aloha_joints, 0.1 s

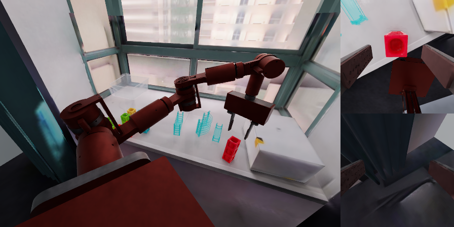R joints 113 -77 -85 -78 17 53 -9, 613 -404 -99, 76 1 -65, 1 -100 0, 94. L joints -13 82 -9 -47 -92 105 -50, 582 289 182, 1 -1 -100, 16 -99 1, 69. Torso joints 480. Base. Head 58 33. Camera 78 45 589, 43 71 -55, 86 -52 0
[-0.219, 1.435, -0.151, -0.827, -1.609, 1.839, -0.870, 0.74, 1.964, -1.350, -1.491, -1.367, 0.301, 0.925, -0.165, 1.00, 0.480, 0.000, 0.000, 0.000, 1.019, 0.573]

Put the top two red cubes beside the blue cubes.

[-0.205, 1.428, -0.152, -0.845, -1.603, 1.829, -0.877, 0.74, 1.964, -1.350, -1.491, -1.367, 0.301, 0.925, -0.165, 1.00, 0.480, 0.000, 0.000, 0.001, 1.017, 0.573]
